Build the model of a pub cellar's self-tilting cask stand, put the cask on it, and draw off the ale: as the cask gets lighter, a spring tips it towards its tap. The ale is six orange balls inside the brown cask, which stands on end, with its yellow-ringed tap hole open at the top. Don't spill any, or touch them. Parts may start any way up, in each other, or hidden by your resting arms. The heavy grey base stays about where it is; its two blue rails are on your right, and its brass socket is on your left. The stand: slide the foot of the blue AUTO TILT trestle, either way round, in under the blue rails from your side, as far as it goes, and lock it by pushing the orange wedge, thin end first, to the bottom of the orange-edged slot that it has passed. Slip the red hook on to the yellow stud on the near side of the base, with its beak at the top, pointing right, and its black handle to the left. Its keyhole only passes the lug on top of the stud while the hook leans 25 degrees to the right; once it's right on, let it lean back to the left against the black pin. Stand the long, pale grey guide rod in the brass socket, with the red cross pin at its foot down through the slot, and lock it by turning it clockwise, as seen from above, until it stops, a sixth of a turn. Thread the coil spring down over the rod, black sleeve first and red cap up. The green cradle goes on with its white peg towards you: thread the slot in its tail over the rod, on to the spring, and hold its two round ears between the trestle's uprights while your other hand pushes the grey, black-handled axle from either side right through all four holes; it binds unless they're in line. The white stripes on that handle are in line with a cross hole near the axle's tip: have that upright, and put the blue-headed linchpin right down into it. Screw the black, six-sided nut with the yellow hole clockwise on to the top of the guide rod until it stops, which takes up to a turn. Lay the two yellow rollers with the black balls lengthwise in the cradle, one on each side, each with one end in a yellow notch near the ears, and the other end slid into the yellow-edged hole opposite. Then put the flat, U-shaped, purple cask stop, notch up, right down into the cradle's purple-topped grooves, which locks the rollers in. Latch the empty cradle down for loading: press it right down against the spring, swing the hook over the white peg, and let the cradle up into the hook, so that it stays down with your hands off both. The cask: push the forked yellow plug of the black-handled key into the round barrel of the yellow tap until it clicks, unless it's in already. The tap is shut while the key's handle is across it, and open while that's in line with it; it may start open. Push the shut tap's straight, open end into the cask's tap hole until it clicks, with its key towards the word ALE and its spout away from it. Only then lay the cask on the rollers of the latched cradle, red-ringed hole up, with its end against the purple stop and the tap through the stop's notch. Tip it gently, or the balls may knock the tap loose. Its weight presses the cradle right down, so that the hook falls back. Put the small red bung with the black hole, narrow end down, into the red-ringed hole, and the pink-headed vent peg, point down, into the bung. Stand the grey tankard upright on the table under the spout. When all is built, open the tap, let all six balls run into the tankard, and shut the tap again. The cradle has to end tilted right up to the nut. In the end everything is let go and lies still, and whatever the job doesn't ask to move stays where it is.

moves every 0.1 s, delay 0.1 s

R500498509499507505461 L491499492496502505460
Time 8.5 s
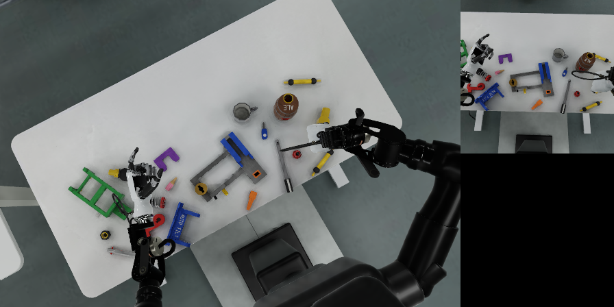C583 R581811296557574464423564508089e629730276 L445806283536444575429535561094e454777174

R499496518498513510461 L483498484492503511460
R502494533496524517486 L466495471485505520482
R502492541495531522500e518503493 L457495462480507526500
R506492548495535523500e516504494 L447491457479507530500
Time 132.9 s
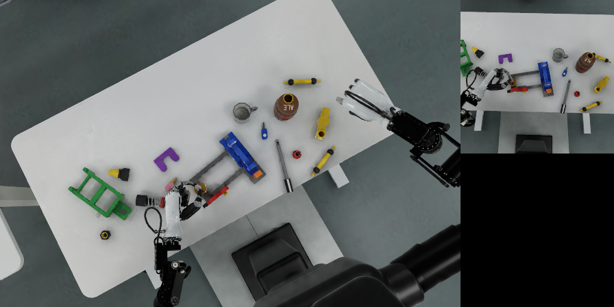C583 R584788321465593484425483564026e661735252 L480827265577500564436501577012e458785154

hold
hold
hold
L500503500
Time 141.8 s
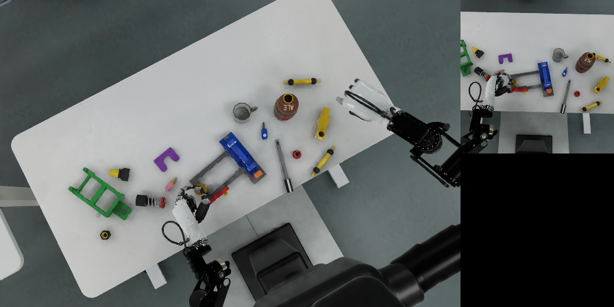C583 R584788321465593484425483564026e661735252 L481826265543516589410501544012e475798149

L497500499500519501492
L497500499500522501492e481485496
L496500499499522501492e481485501
L495500499500521501492
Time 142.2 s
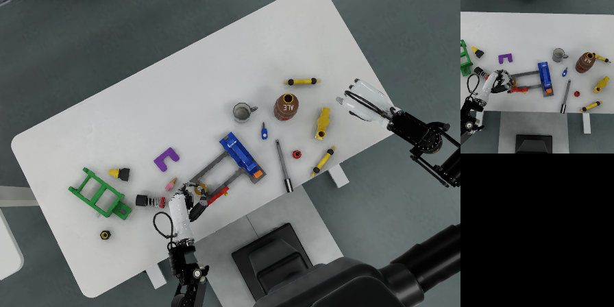C583 R584788321465593484425483564026e661735252 L481826265569516571428501570012e467793148

L495500499500522501493
L495501500500522501493
L495500501500522501493
L495500501499522501493
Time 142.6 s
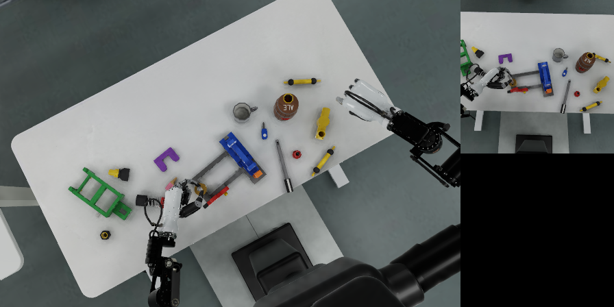C583 R584788321465593484425483564026e661735252 L482826264587515547453500588012e461788154

L495500501500517502493
L496500502500513501493
L498500502500507500493
L498500502
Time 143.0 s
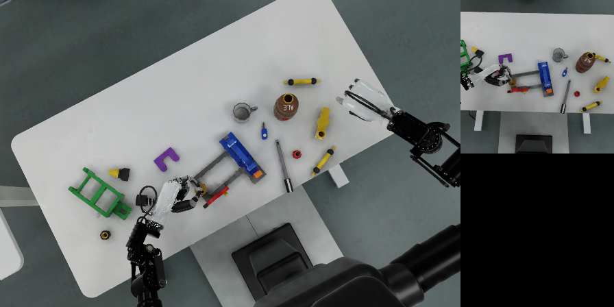C583 R584788321465593484425483564026e661735252 L481826264596516525475500597011e458784165

hold
hold
L499501501500499501524
L499501501500499501524
L499500500499500501513
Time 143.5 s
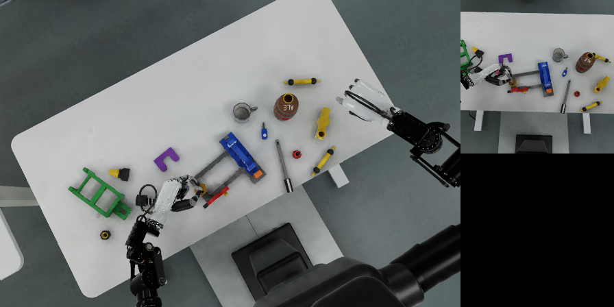C583 R584788321465593484425483564026e661735252 L481826265596516524475500597018e458784166

hold
hold
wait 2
L493490498
L487481497
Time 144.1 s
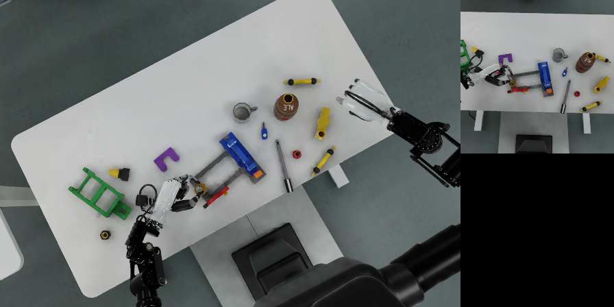C583 R584788321465593484425483564026e661735252 L480826264596517524476501597023e457784165

L483477497
L484478497
L491487498
L497496500
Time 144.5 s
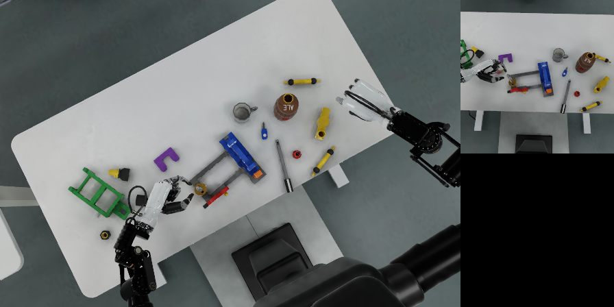C583 R584788321465593484425483564027e661735252 L474818263595517524475501597024e454780163

hold
hold
hold
L497502500500501506527
L494505501499502514527
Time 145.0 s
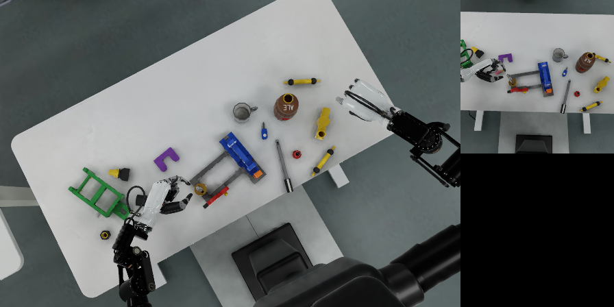C583 R584788321465593484425483564027e661735252 L474817263595519524476500597030e453779163

L488507501498504525514
L485509501498506533505
L482508502498507537500
L483509503498507538500
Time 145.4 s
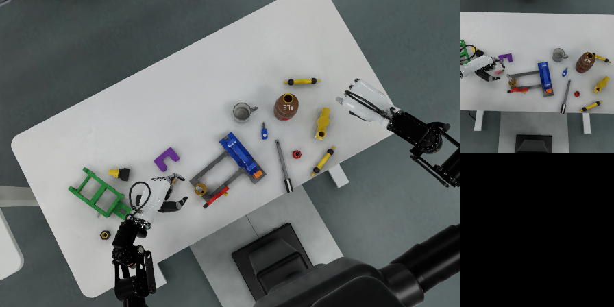C583 R584788321465593484425483564027e661735252 L469822263581555517483495598048e451773164

L483509503498507538500
L484510502498507538500
L484510502498507538500
L485510502497507538500
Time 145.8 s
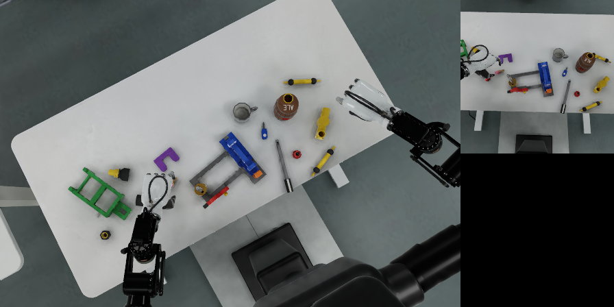C583 R584788321465593484425483564027e661735252 L460827264538592508496494600048e448768166

L489509503497507533500
L493508503498507529500e502497517
L494507502499504521500
L498504502499503513500
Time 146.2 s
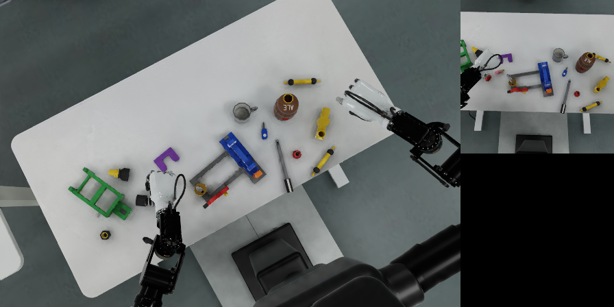C583 R584788321465593484425483564027e661735252 L454831264492600502506499600048e449766172

L500502502500502506500
L502501501
hold
hold
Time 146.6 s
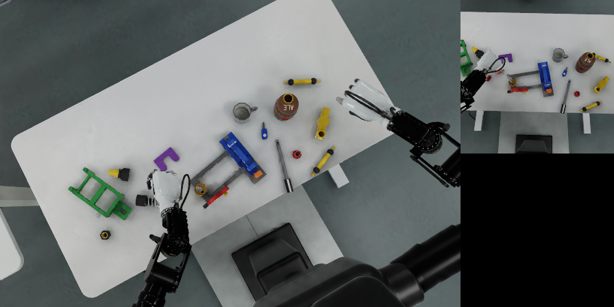C583 R584788321465593484425483564027e661735252 L453832265484599502508499600048e449766173

hold
L492504495
L482508490
L469514482
L463516479
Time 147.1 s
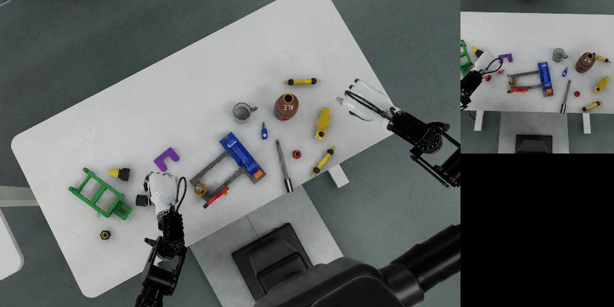C583 R584788321465593484425483564027e661735252 L449834263484599503509498600048e448766171

L462518479e495489488
L464518480e496489493
L475517487
L486519493
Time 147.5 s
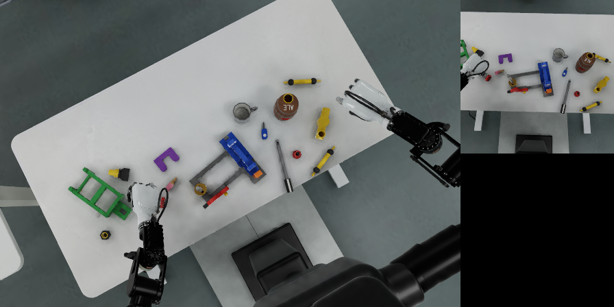C583 R584788321465593484425483564027e661735252 L435841255484599503509499600048e447763166

L497519498
L500518499
L501510500499500500460
L501504499499500500460e500497505
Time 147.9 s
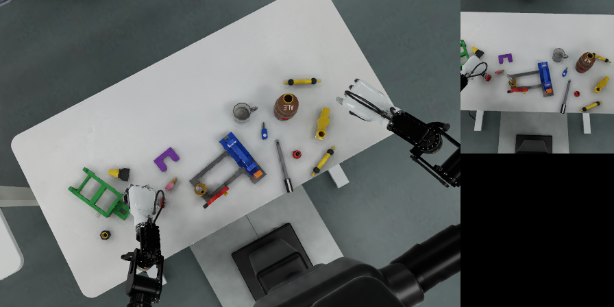C583 R584788321465593484425483564027e661735252 L433847254484599502508499600041e448765167

L500500500500500500469e499496504
L500500500500500500469
L499500500500500500469
hold
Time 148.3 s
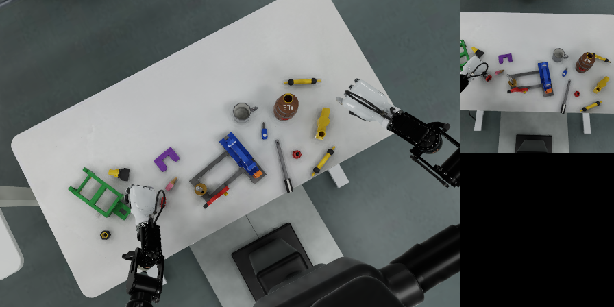C583 R584788321465593484425483564027e661735252 L433848254484599502509499600035e447764168

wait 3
L500486499
L500472499
L499467502
L499470502
L500483502
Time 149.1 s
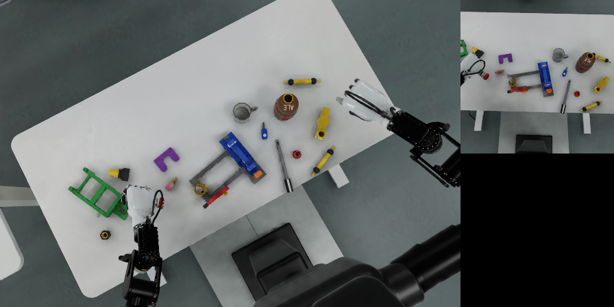C583 R584788321465593484425483564027e661735252 L433838253484599501508500600035e446760165

L500494502
hold
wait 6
L508488502502499492490
L516477503504498484490
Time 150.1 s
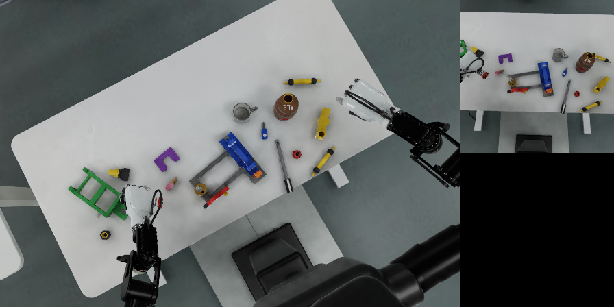C583 R584788321465593484425483564027e661735252 L434835254486599502508499600035e445757164

L525465506507496474490
L534460507509496464490
L536460508511495461490
L535465507511494460490
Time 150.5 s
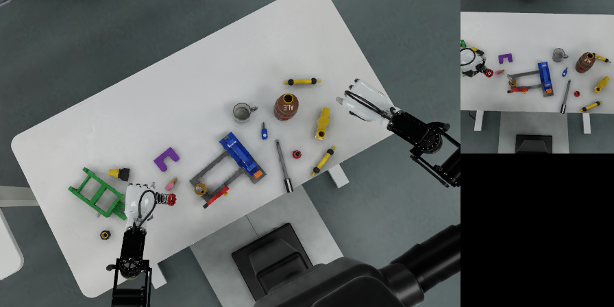C583 R584788321465593484425483564027e661735252 L448821257531594513500486599035e444754159

L536470506510495460490
L536473506510495460490
L538477506510495459490
L541481506510495458490
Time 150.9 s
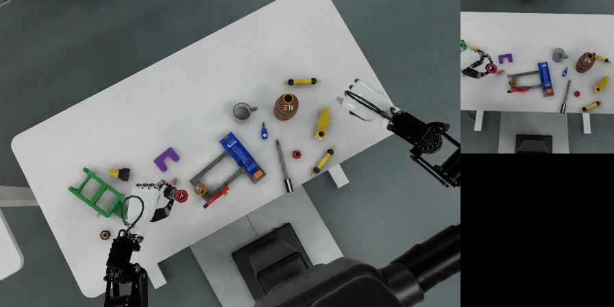C583 R584788321465593484425483564027e661735252 L464806260577556531480475595035e445758155

L537490506509496463490
L534496505508497467490
L522508504504498478490
L511518502502499490490
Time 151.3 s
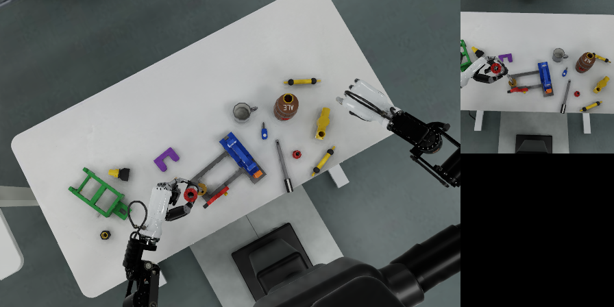C583 R584788321465593484425483564027e661735252 L478802263591507540463478590035e449769155

L504512501501499496490
L503505500
hold
hold
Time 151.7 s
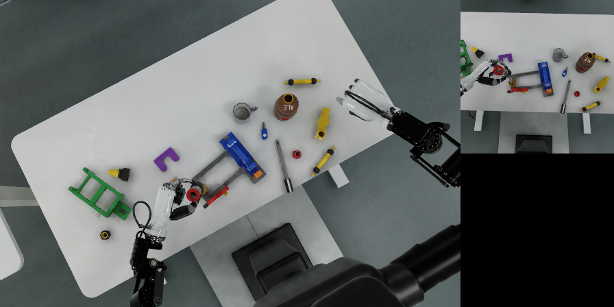C583 R584788321465593484425483564027e661735252 L480805263591501541460479589035e450773156

L500502501494500502490
L500504502489500503490
L499503502487500504490
L500504502485500504490
L500504501489501504490
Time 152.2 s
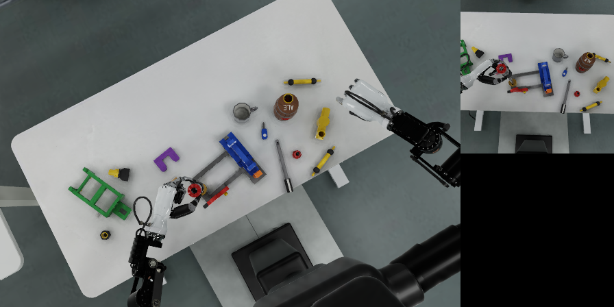C583 R584788321465593484425483564027e661735252 L480807264591513540461495592035e449769156

L499504501493501503490
L499504500496500501490
hold
hold
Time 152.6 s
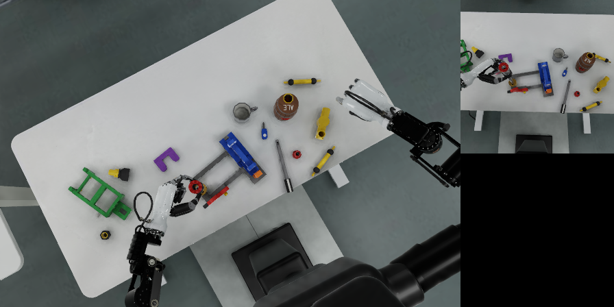C583 R584788321465593484425483564027e661735252 L480808264591517538461500592035e448767157

hold
L500503499
L500504500
L500504500
L500505500
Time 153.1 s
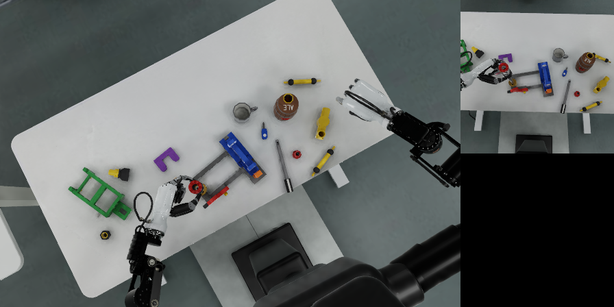C583 R584788321465593484425483564027e661735252 L480809264591517538461500592035e448767157

L500505500
L500505500
L501506500
L501507500
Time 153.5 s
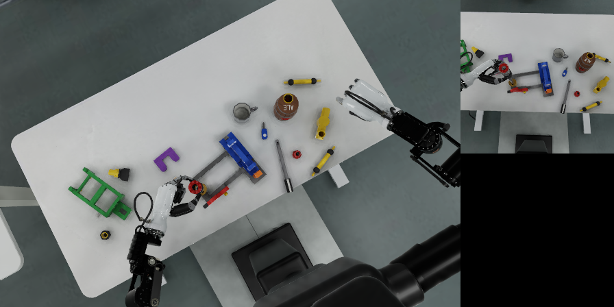C583 R584788321465593484425483564027e661735252 L479811264591517538461500592035e448768158

L501506500
L500506500
L500507500
L501507500
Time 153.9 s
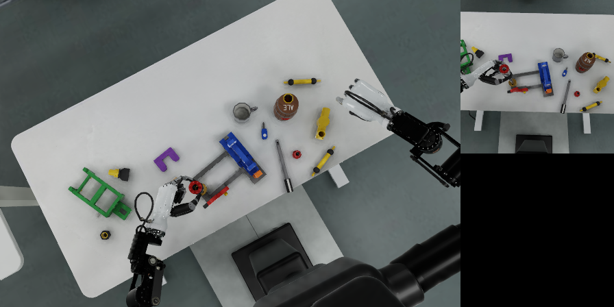C583 R584788321465593484425483564027e661735252 L479813264591517538461500592035e449769158

L501507500
L501508501
L501507501
L501506500
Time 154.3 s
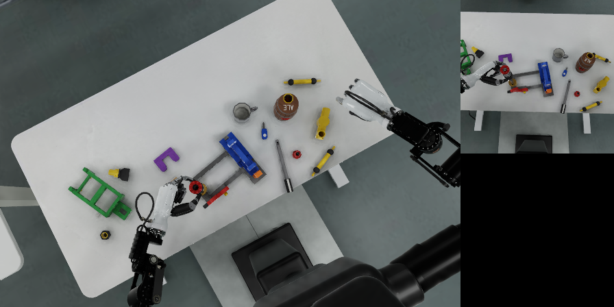C583 R584788321465593484425483564027e661735252 L479816264591517538461500592035e449771159

L501505500
L501504500
hold
hold
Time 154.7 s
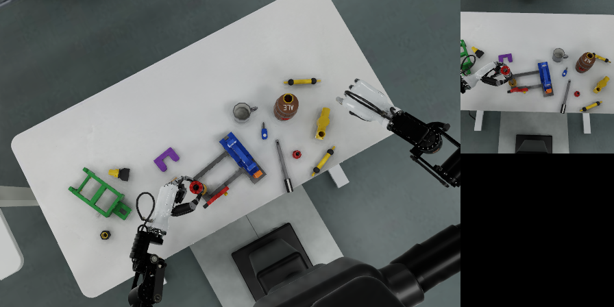C583 R584788321465593484425483564027e661735252 L480817264591517538461500592035e450772159

hold
L500509500
L500517500
L501522500
L501523500
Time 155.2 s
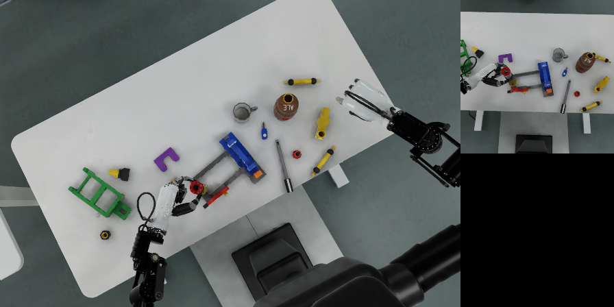C583 R584788321465593484425483564027e661735252 L479822264591517538461500592035e451774160

L500524500
L500524500
L501523500
L501524501
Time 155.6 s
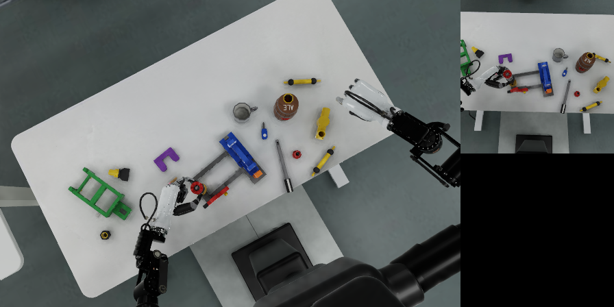C583 R584788321465593484425483564027e661735252 L479831264591517538461500592035e454779163

L501521501
L501519500
L500510500
L500504500
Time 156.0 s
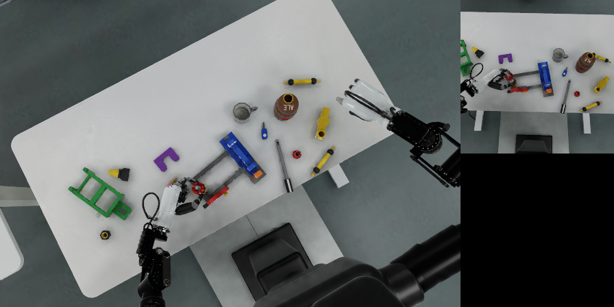C583 R584788321465593484425483564027e661735252 L479839264591517538461500592035e457783167

hold
hold
hold
L500500501500500501521
L500500501500500501521
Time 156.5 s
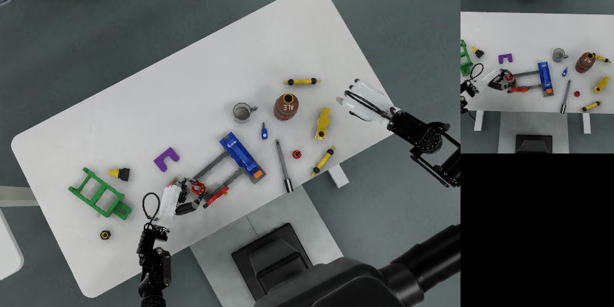C583 R584788321465593484425483564027e661735252 L479840264591517538461500592035e457784167

L500500500500500500516
L500500500500500500505
hold
hold
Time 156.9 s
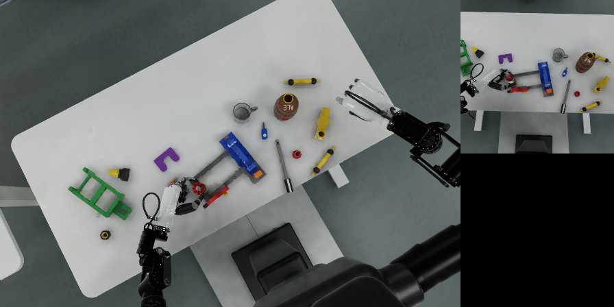C583 R584788321465593484425483564027e661735252 L479840264591517538461500592045e457783167

hold
L499488499
L498476499
L494472499
L494473499
L496484499
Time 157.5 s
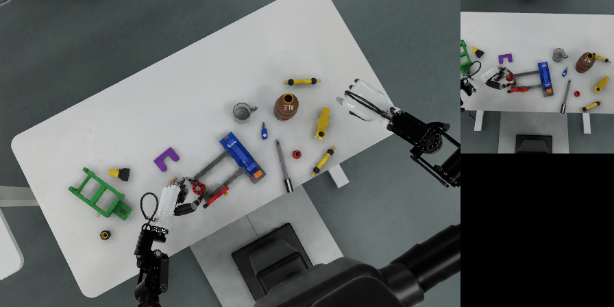C583 R584788321465593484425483564027e661735252 L479831264591517538462500592045e454779164

L498495499
hold
hold
hold
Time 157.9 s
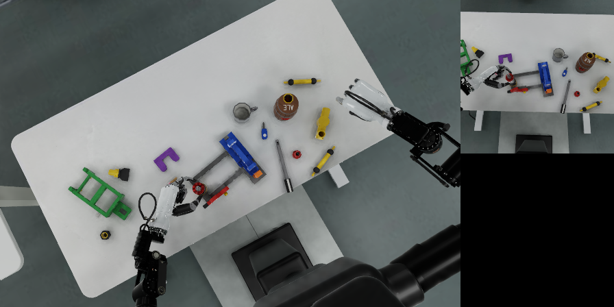C583 R584788321465593484425483564027e661735252 L479828264591517538462500592045e453777162

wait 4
L486501499499496502486
L473502498498493504486
L452503495496488508494
L438504493495483511500
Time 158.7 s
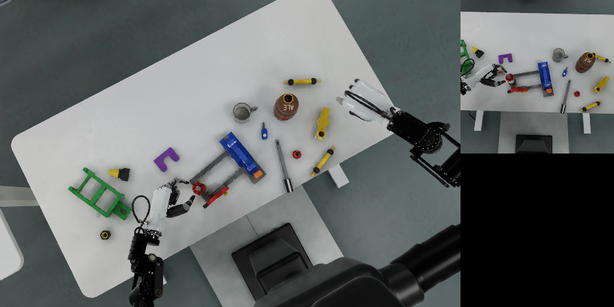C583 R584788321465593484425483564027e661735252 L470829263587523544454500589037e452776160

L431504492494482512500
L432505492494482511500
L430504493494482512500
L430504493494482512500
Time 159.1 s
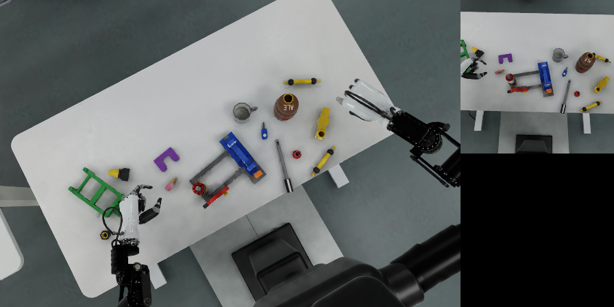C583 R584788321465593484425483564027e661735252 L442832259567540562433498574037e449771156

L429503493495482512500
L430504493495482512500
L437504495495483511500
L444504497495485509500e500500520
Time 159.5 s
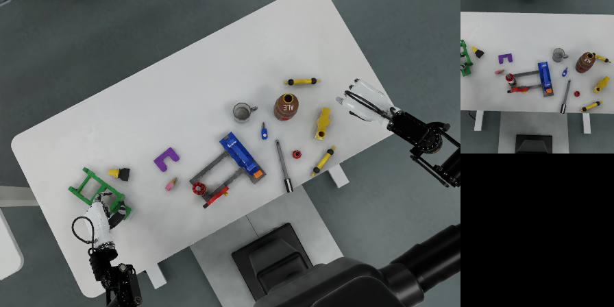C583 R584788321465593484425483564027e661735252 L412834255540556573416490554037e449770158

L460503498496490506500e500499518
L474501500498493505500
L489501501499497502500
L499501502
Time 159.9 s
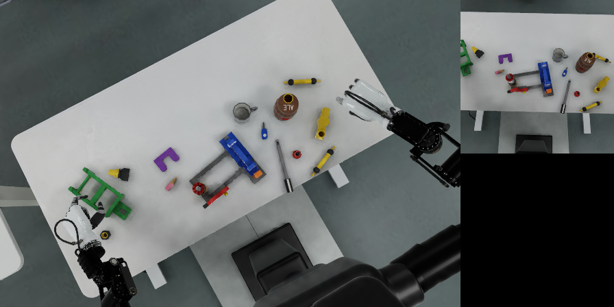C583 R584788321465593484425483564027e661735252 L397835254524562574410485542037e449770163

L501500502
hold
hold
hold
hold
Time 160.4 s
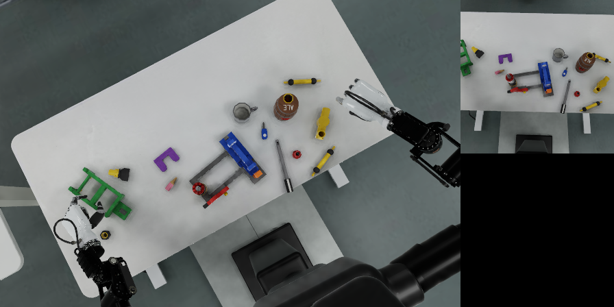C583 R584788321465593484425483564027e661735252 L396835254524563574410485542037e449771165

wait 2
L500509502
L499518503
L500521504
L500520504
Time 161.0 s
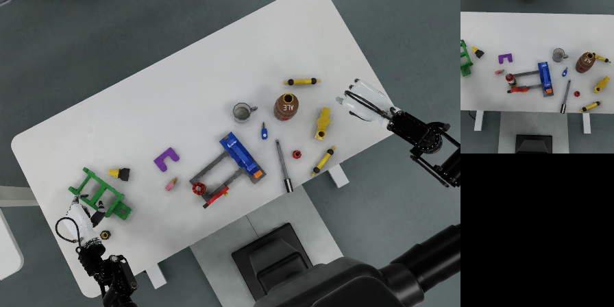C583 R584788321465593484425483564027e661735252 L396839255524563574410485542037e451773168

L500517504
L500515503
L500507502500500500466
L500502501500500500466
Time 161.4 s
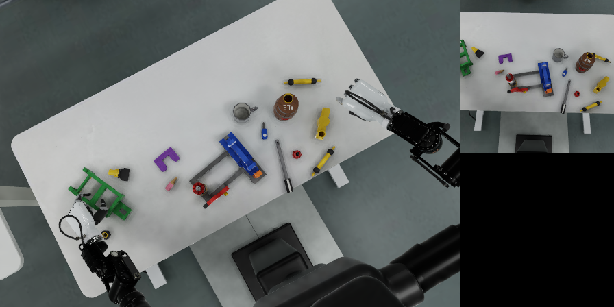C583 R584788321465593484425483564027e661735252 L396846256524563574410485542026e455778174

L500500500501500501489
L500499500501500501489
L501500500500500500489
hold
